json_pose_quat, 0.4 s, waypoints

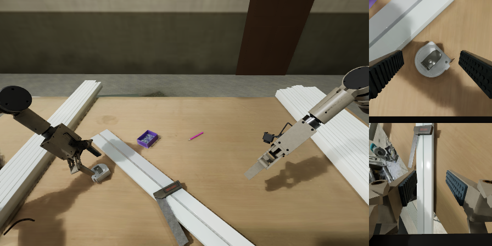R 457 -189 176, -16 59 -79, 65 -54 -53, 44. L 570 317 60, 4 -46 -89, -100 -9 0, 75. Base. Camera 169 -2 586, 77 0 -63, 0 -100 0
{"right": {"position": [0.457, -0.189, 0.176], "rotation": [0.319, -0.878, -0.356, -0.036], "gripper": 0.044}, "left": {"position": [0.570, 0.317, 0.060], "rotation": [0.161, 0.715, -0.657, 0.176], "gripper": 0.075}, "base": [0.000, 0.000, 0.000]}

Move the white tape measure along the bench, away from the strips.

{"right": {"position": [0.457, -0.190, 0.176], "rotation": [0.319, -0.877, -0.356, -0.037], "gripper": 0.043}, "left": {"position": [0.570, 0.319, 0.049], "rotation": [0.120, 0.846, -0.474, 0.212], "gripper": 0.076}, "base": [0.000, 0.000, -0.002]}
